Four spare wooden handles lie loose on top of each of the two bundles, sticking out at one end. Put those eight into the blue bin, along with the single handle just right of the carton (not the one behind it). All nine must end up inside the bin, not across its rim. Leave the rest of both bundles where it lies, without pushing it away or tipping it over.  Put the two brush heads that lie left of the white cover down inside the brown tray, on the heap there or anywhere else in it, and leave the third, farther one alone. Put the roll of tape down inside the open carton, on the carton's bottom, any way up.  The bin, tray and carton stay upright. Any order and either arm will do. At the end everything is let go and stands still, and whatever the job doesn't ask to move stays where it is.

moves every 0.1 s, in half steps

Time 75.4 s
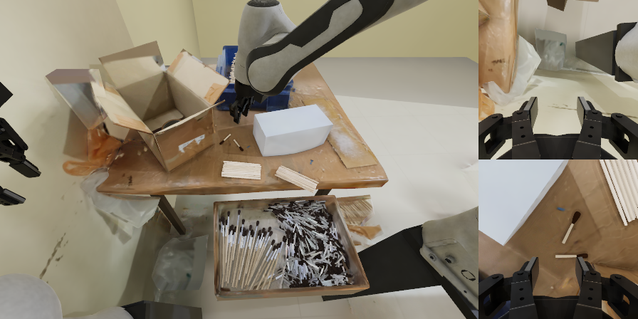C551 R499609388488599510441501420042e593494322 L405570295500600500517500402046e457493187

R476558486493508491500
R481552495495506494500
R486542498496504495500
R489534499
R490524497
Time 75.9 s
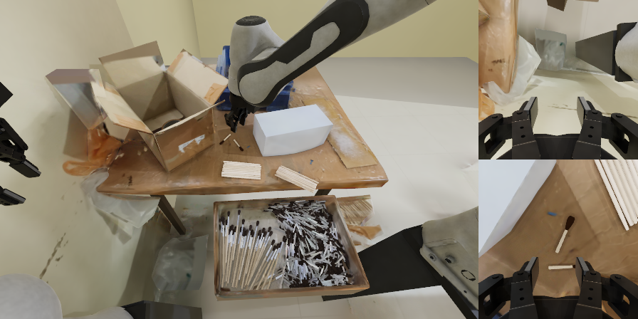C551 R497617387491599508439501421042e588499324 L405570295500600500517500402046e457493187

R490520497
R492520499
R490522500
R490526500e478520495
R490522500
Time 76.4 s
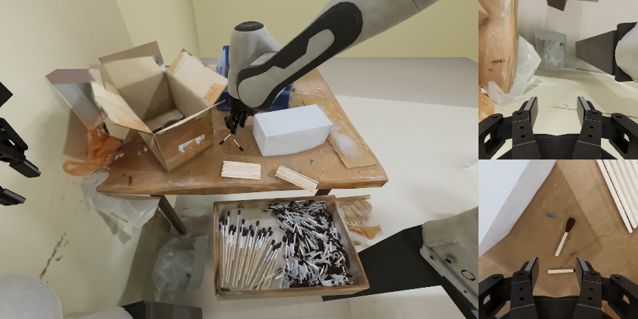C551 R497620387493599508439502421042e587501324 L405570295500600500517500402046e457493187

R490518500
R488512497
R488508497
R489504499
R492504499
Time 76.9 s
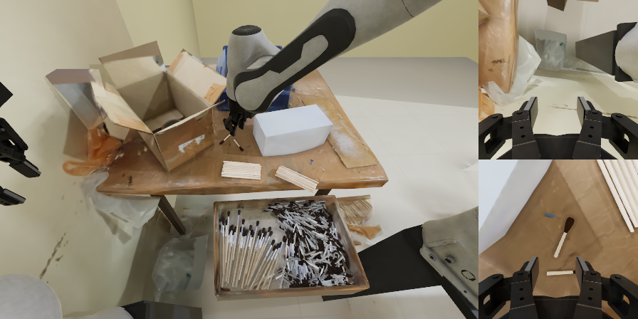C551 R496622387493599508437502422042e585502323 L405570295500600500517500402046e457493187

R496502501
hold
hold
hold
hold
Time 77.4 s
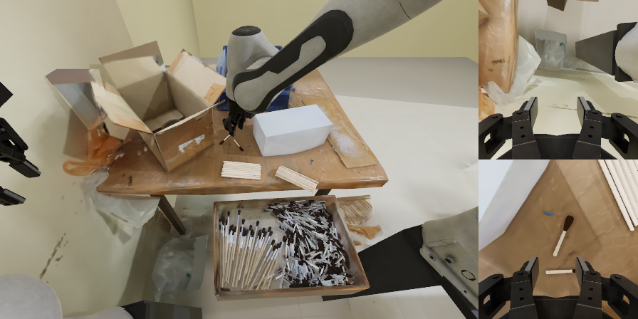C551 R495622387492599508438501422042e584502323 L405570295500600500517500402046e457493187

hold
hold
R500518500
R498536501
R497550502
R497554505
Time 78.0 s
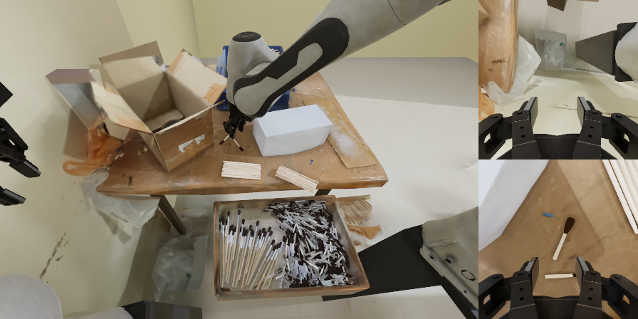C551 R495626387492599508438501421042e583504324 L405570295500600500517500402046e457493187

R494546505
R492534506
R492524506
R493518508
R495512507
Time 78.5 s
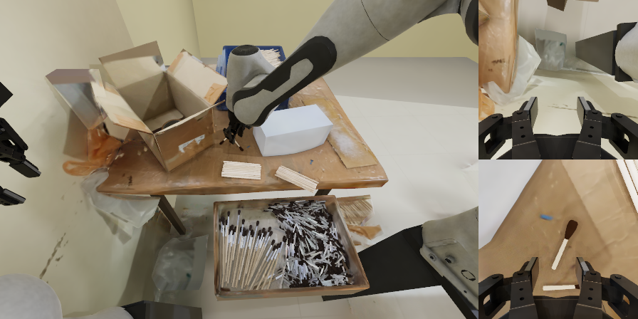C551 R495633387493599508438501421042e581508325 L405570295500600500517500402046e457493187

R497514505
R497514505
R497514505
R497512505
R497510505
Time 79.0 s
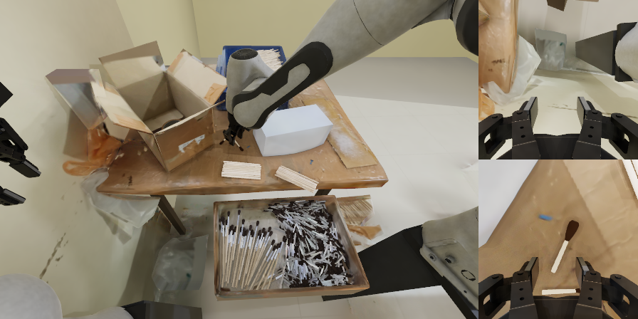C551 R494635388493599508438502421042e580510326 L405570295500600500517500402046e457493187

R498506504
R498504504
R498502504
R498500504
R498500504
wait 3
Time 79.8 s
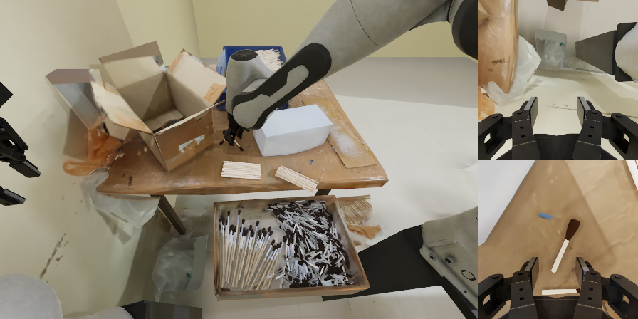C551 R494636388492599508438502421042e580511326 L405570295500600500517500402046e457493187

hold
hold
R500500497499500498460
R499500496499500498460
R499500496499500498460
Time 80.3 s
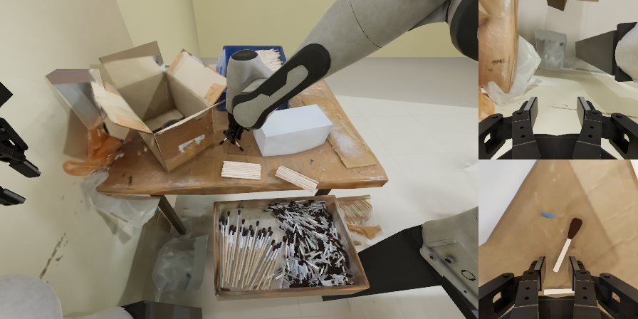C551 R494636389492599508438502422019e580511326 L405570295500600500517500402046e457493187

R499500496499500498473
R499500496499500498489
R502498496499500498494
R503498498499500498494
R503498498499500498494
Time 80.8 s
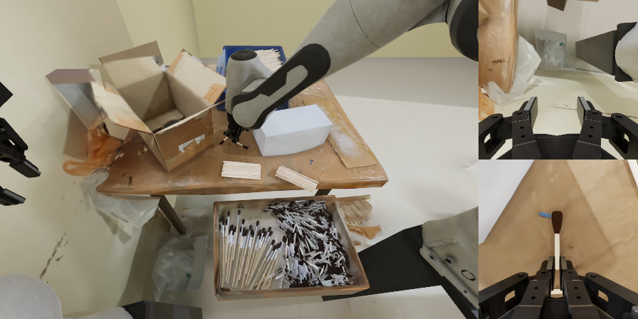C551 R494636388492599508438501421006e580511326 L405570295500600500517500402046e457493187

R503498500
hold
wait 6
R503478498
R503456495
R512432483498500501494
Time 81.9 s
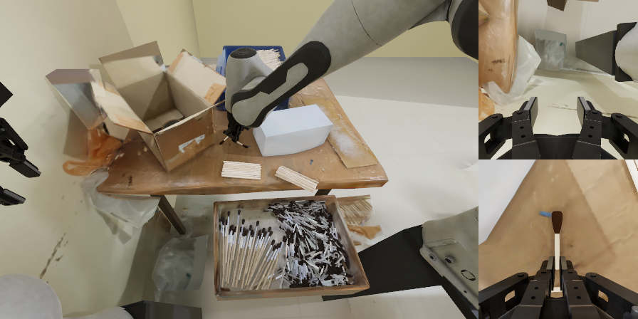C551 R494634388493599507438501422006e581510326 L405570295500600500517500402046e457493187

R519412472498498504494
R533408451493498508494
R547414434489498509494
R562428417487498510494
R569440410486498511494
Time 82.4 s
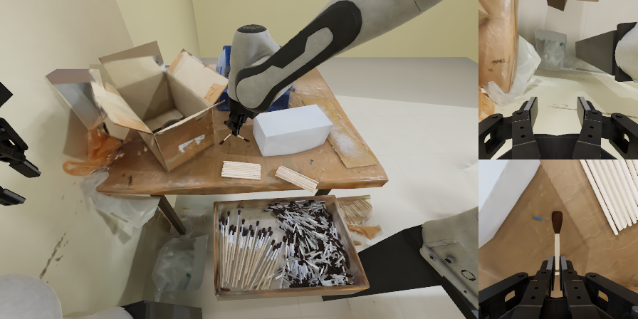C551 R496620381488599502439494421006e588499323 L405570295500600500517500402046e457493187

R571456403489498512494
R570466401490496513494
R569480400495494509494
R567490401496492508494
R565502402501492504494
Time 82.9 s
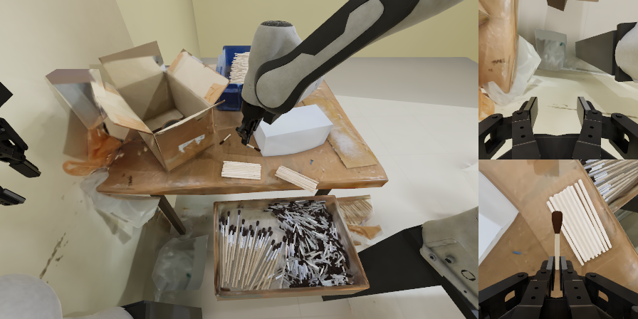C551 R504615364483598495444486419006e597488318 L405570295500600500517500402046e457493187

R561508403502490503494
R558516406504488502494
R556520407504486499494
R554526411506486498494
R553530412508486497494
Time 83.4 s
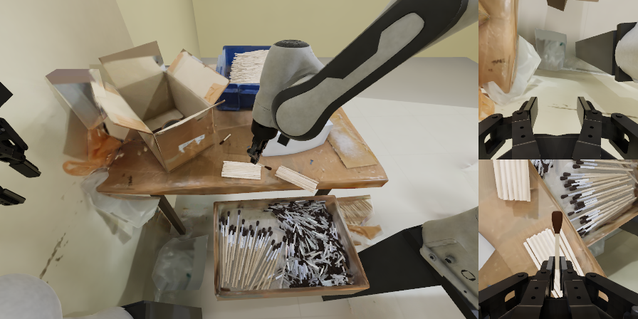C551 R511620347485599493451486414006e600484313 L405570295500600500517500402046e457493187

R555532415510484497494
R558536418510484497494
R560538422510484497494
R561538426509484495494
R562540430509486495494
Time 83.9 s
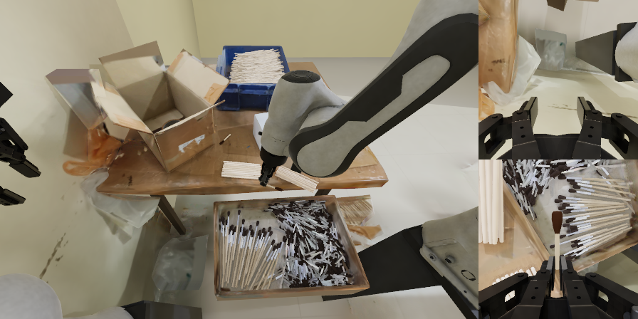C551 R519628332490599493461490408006e599484309 L405570295500600500517500402046e457493187

R562542433509486495494
R564544436510488497494
R564550439510490497494
R565556443510490497494
R565562446508490497494
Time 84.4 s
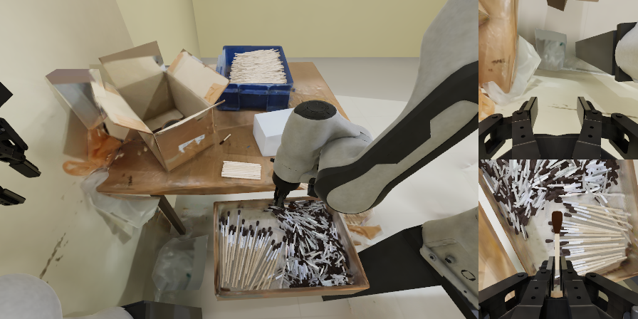C551 R528637319494600495471494404006e596484306 L405570295500600500517500402046e457493187

R561570452508490497494
R559574456508492497494
R554582462508494497494
R548586464506494498494
R542592469506494498494
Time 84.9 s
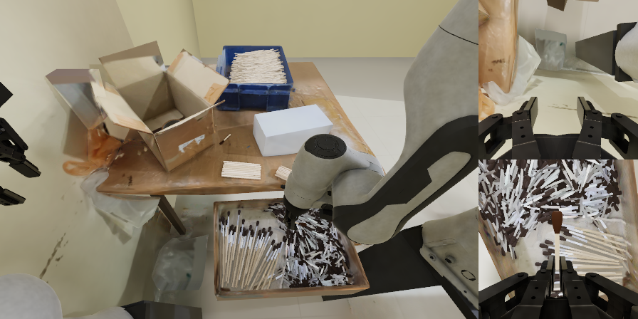C551 R537650310498600497478496402006e588490303 L405570295500600500517500402046e457493187

R539596475504496499494
R532598482506496501494
R526602487506498501494
R518604494506498501494
R510606497506500501494
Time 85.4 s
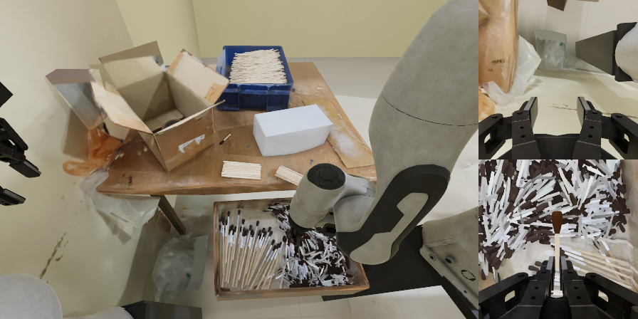C551 R543666304500600497482497402006e576502303 L405570295500600500517500402046e457493187

R504606502507500502494
R501598507505502503494
R497582510505502503494
R497568512505502503494
R496554514505502503494
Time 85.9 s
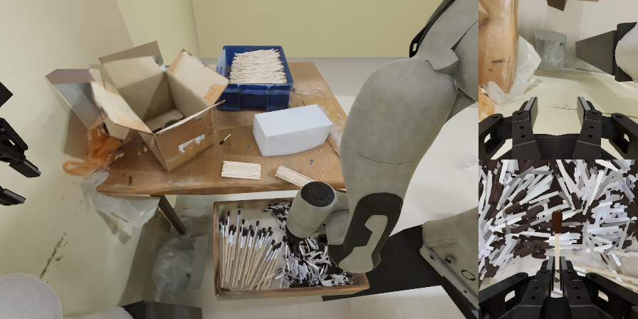C551 R544682303501600497483497402006e568516304 L405570295500600500517500402046e457493187

R496544514507502505494
R496536514507502505494
R498528514507502505494
R500526513505502503494
R500524513505502503494
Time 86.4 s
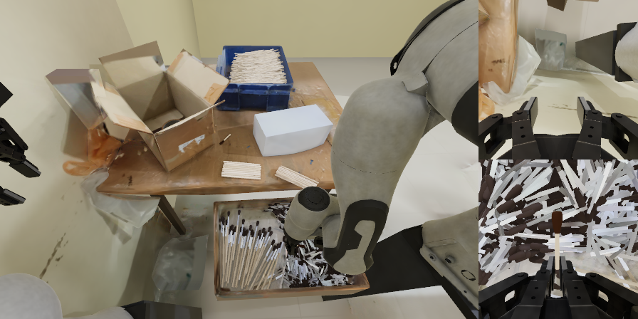C551 R544687303501600497483497402006e565522304 L405570295500600500517500402046e457493187

R500524513505502503494
R500524513507502505494
R500522513507502505494
R500516513507502505494
R500512513505502503494
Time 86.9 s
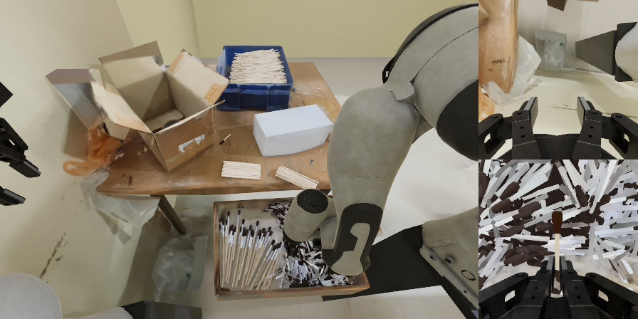C551 R544690303501600497483497402006e564525304 L405570295500600500517500402046e457493187

R500506513507502502494
R500504513507502502494
R503504513507502502494
R503504513507502502494
R503504510505500503494
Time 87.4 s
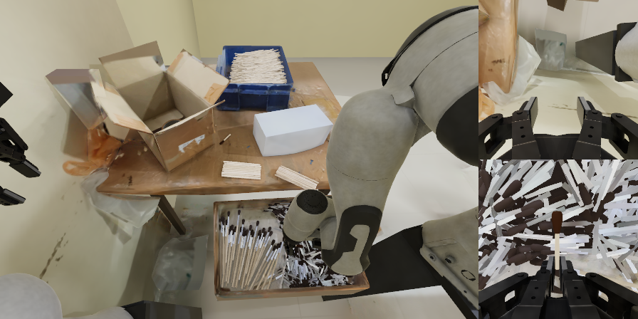C551 R543690304500600498482498402006e564526303 L405570295500600500517500402046e457493187

R502504506
R504502502
hold
hold
hold
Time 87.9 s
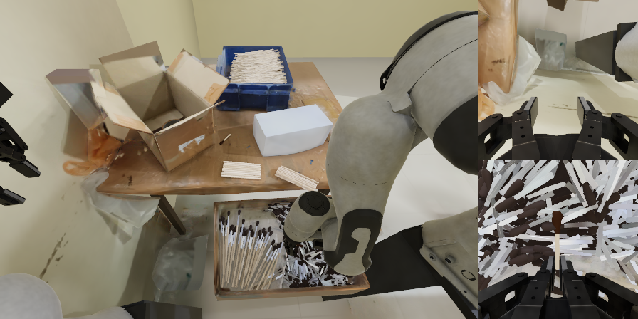C551 R544691305499600500482500402006e563527302 L405570295500600500517500402046e457493187

R500496500
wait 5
R500496500500500500536
R500496500500500500536
R500496500500500500536
R500496500500500500525
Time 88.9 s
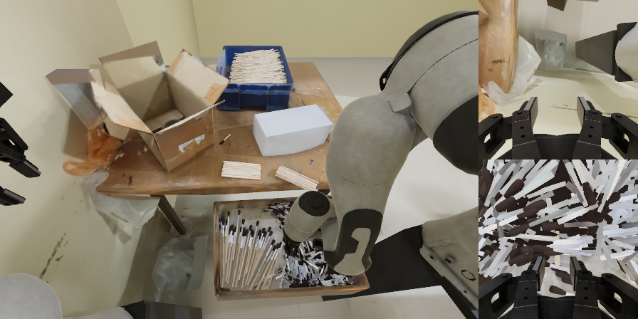C551 R544691305499600500482500402035e563527302 L405570295500600500517500402046e457493187

R500496500500500500512
hold
hold
hold
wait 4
R502480499
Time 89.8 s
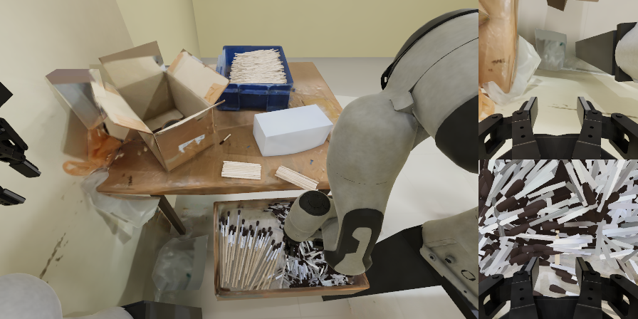C551 R544691305499600500482500402041e564525302 L405570295500600500517500402046e457493187

R502458499
R500432500
R500412500
R501400502
R504396502
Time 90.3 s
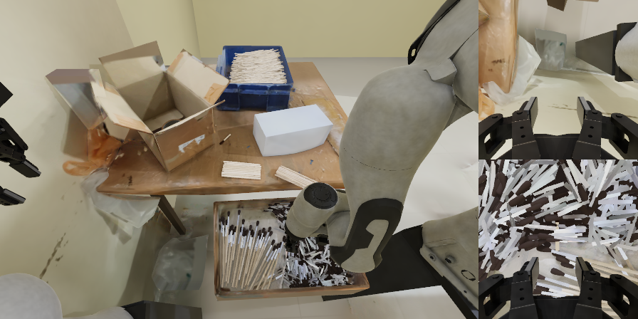C551 R542679305497600500482500402041e568515301 L405570295500600500517500402046e457493187

R505396506498498497500
R502396509
R501400514498496497500
R497402515496494498500
R492404519496490498500
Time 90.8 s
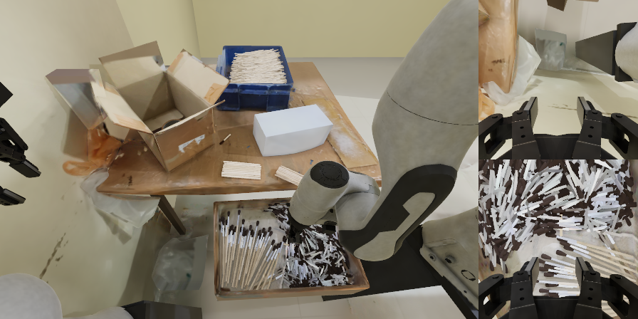C551 R541661308497600500483499402041e579498302 L405570295500600500517500402046e457493187

R487406523494488499500
R482408529494486499500
R479410532494486502500
R476414537494484502500
R473418540495482504500
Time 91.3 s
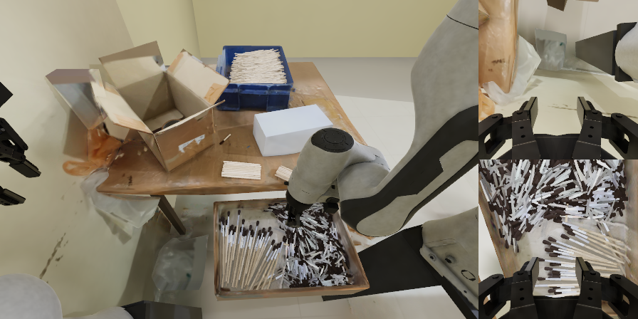C551 R537645314495600497489497401041e593486306 L405570295500600500517500402046e457493187

R469424545495480504500
R463428547495480504500
R457434552492480503500
R448438554492480503500
R442442556492480506500
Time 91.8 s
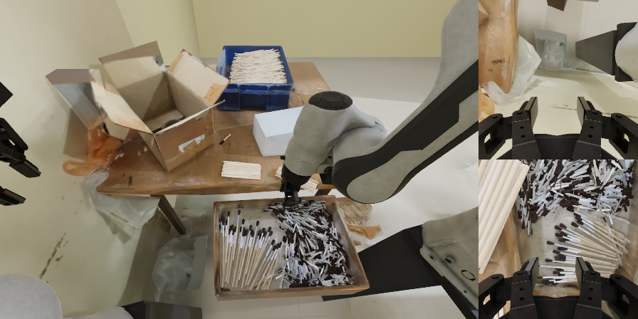C551 R532632324493600495500495400041e604481310 L405570295500600500517500402046e457493187

R441446557491478507500
R441448557489478509500
R442450559489478509500
R442452562487478510500
R442452562487478510500
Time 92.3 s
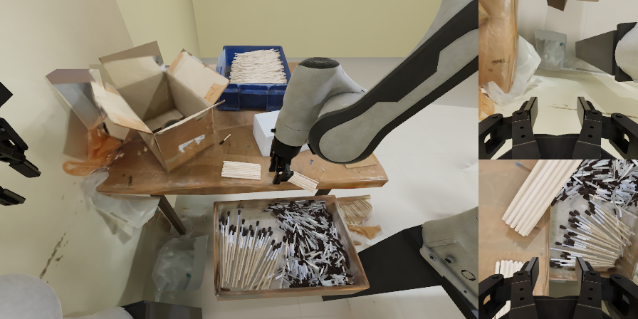C551 R525622337488599492513493401041e608480313 L405570295500600500517500402046e457493187

R441456564486476511500e501512530
R441460564487476513500
R441466567486476514500
R442472572486476514500
R443482576482476516500
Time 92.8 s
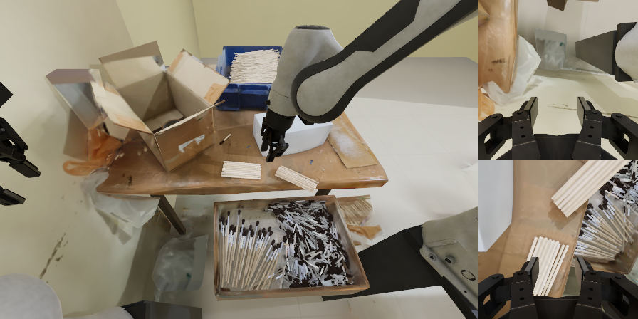C551 R519613352484598487528492404041e610480317 L405570295500600500517500402046e457493187

R441488577482476519500
R440494578482476519500
R440496578482476522500
R437496578482476522500
R434494578482474522500
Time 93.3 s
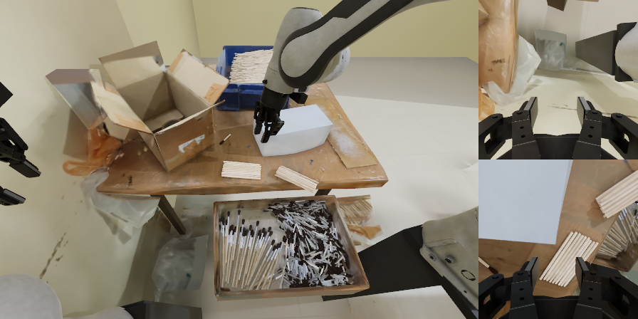C551 R515610369478596481541491409041e611485326 L405570295500600500517500402046e457493187

R433494579485474522500
R431496580485474522500
R431498580485472522500
R429500582487472523500
R428504583489470522500
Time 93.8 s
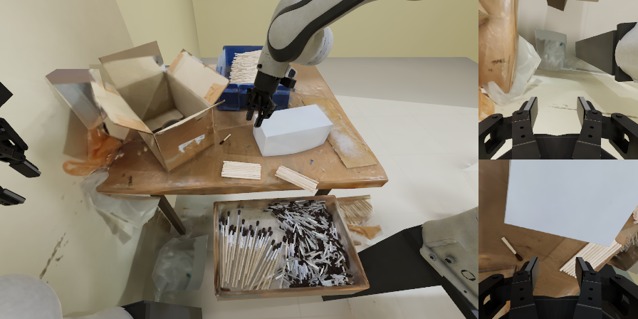C551 R509608384473593474555493417041e609494337 L405570295500600500517500402046e457493187

R426508584492468519500
R422516582495464517500
R419524582497464515500
R417542566498466514500
R419554549499470511500
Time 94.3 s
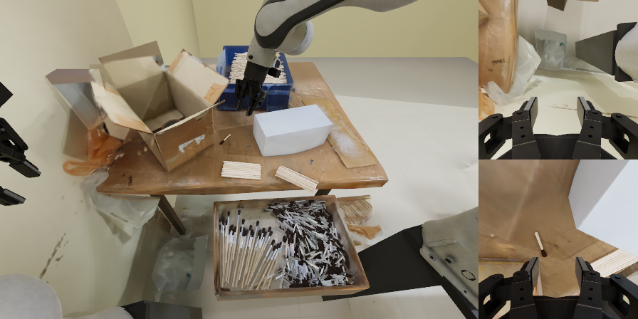C551 R501609399472591470570498429041e605507347 L405570295500600500517500402046e457493187

R428558532497476510500
R439558513498482507500
R451552506497488505500
R462544500497490502500
R470536498497492502500
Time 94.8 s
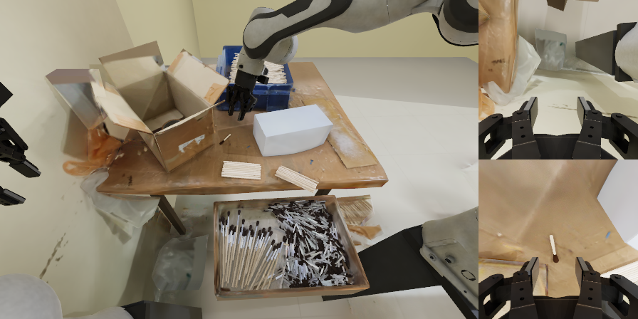C551 R493617401472591468575499434041e599519351 L405570295500600500517500402046e457493187

R476530499497492502500
R478528497497494502500
R479528496498494501500
R479530493498494501500
R479532493500494503500
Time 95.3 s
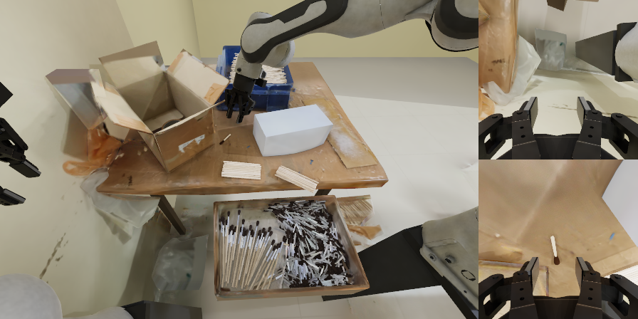C551 R492619400473590467576499435041e598521351 L405570295500600500517500402046e457493187

R481530495500494503500
R480526498500494503500
R481522502
R481518502
R481518502
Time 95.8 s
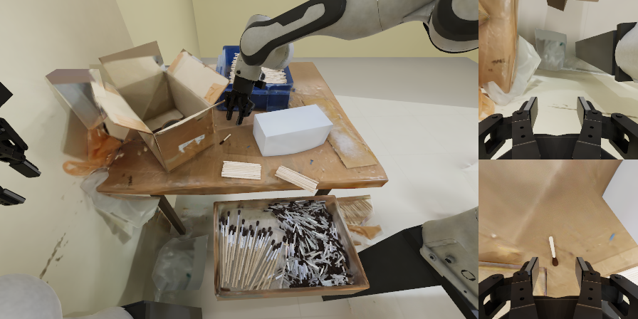C551 R492621400473590467576499435041e597522351 L405570295500600500517500402046e457493187

R481518502
R484516502
R487512503
R492504503
hold
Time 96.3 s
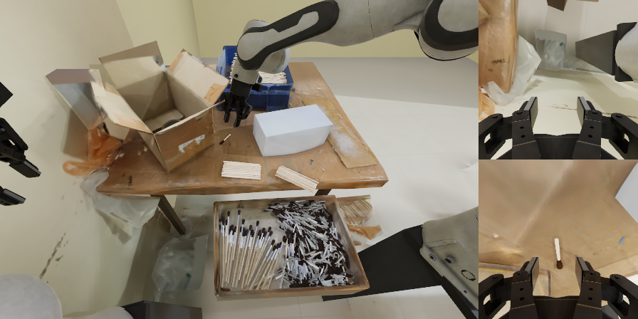C551 R489624400473590467577500437041e595525351 L405570295500600500517500402046e457493187

R503492500
R505492496
R503494495
R505496493
R503496495
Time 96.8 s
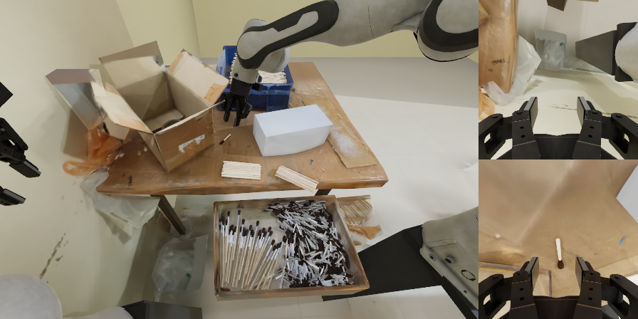C551 R489623400473590466577500437041e595526351 L405570295500600500517500402046e457493187

R503496495
R503496495
R502496496
R502496496
R497512490
R492528483
R488542479
R484548480
R482548486
R481546495
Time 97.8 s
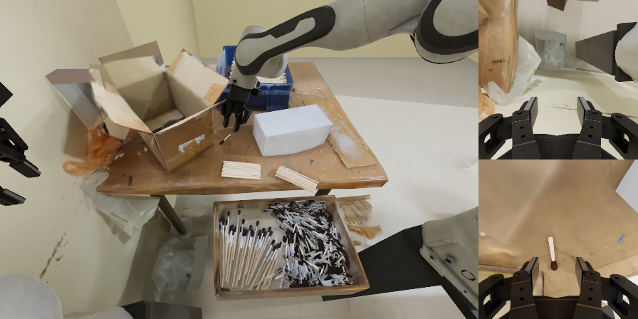C551 R489628396474590464578498438041e594527351 L405570295500600500517500402046e457493187

R482542499502506503500
R484538502502506503500
R485530504502504503500
R485528504502504503500
R482528504502504503500
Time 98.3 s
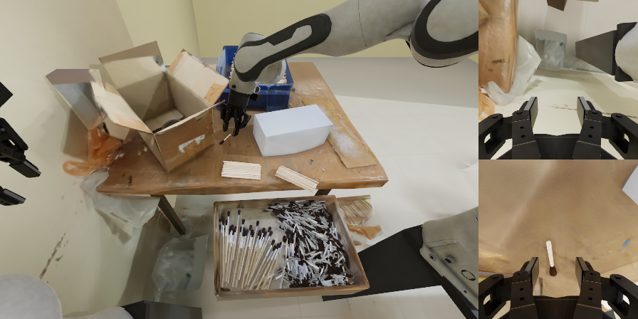C551 R488631395474590464578498438041e593529351 L405570295500600500517500402046e457493187

R482528504502504503500
R481528505502504503500
R482524506504504505500
R483522508505504503500
R485520510505504503500
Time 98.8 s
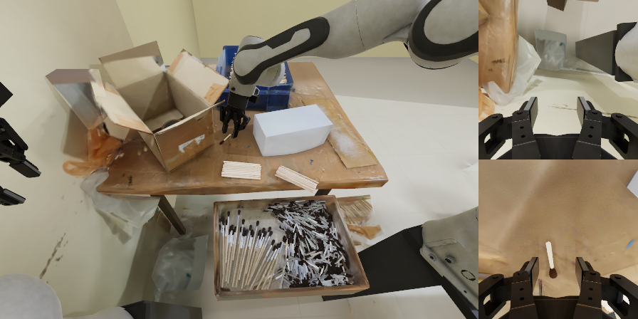C551 R487633394474590464578498438041e593530351 L405570295500600500517500402046e457493187

R487518510504504502500
R487518510
R487518510
R489516509
R489512506
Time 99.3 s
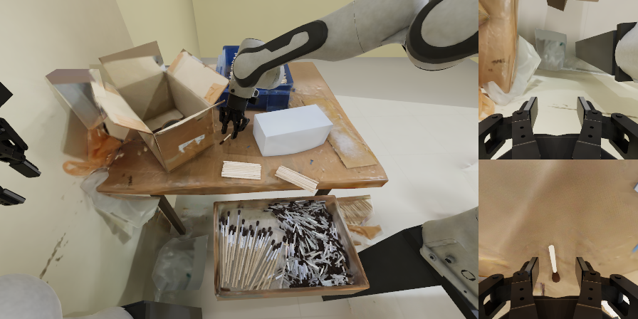C551 R487635394473590466578499437041e592531351 L405570295500600500517500402046e457493187

R492504506
R494500505
R497496505
R500496503
hold
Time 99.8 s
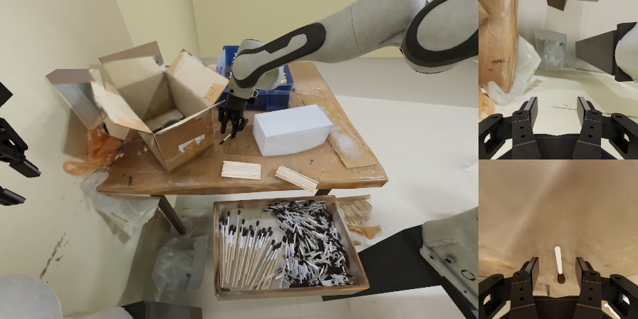C551 R485635395472590467577500436041e592532351 L405570295500600500517500402046e457493187

R503500498
R505500496
R505500496
R505500496
R505500496
R505500496
R505500496
R503500498
hold
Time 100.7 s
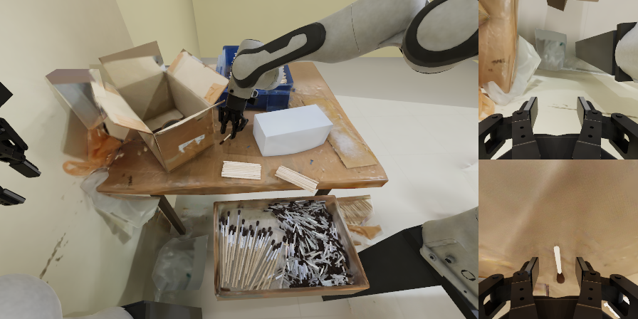C551 R485635395472590466577500436041e592532351 L405570295500600500517500402046e457493187

hold
R503500500500500500460
R503500500500500500460
R503500500500500500460
R503500500500500500473
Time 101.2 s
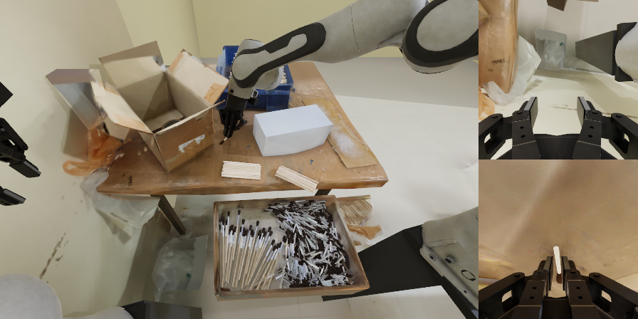C551 R486635395472590466577500436008e592532351 L405570295500600500517500402046e457493187

R503500500500500500489
R503500500500500500494
R502500499500500500494
R502500499500500500494
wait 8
R507480505
R512460511
R520434512496502501494
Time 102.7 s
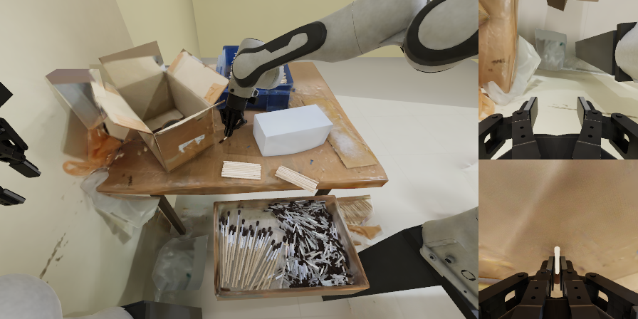C551 R486634396473590466577500436005e593531351 L405570295500600500517500402046e457493187

R529412510491504502494
R536406487479508506494
R538408465468512508494
R537430435468514505494
R535452416473514501494
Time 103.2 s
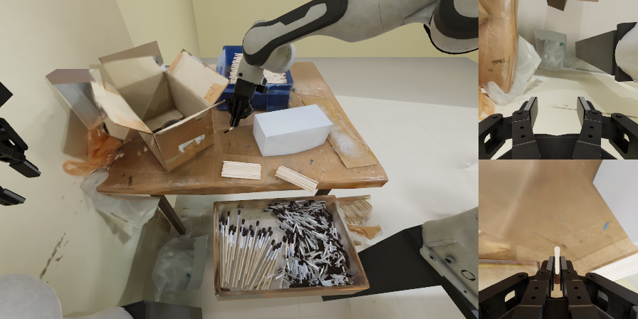C551 R493621394470586458573493432005e600521352 L405570295500600500517500402046e457493187

R530470400482510496494
R525478393489510496494
R519484395495510494494
R520484400499508493494
R522486406504508492494
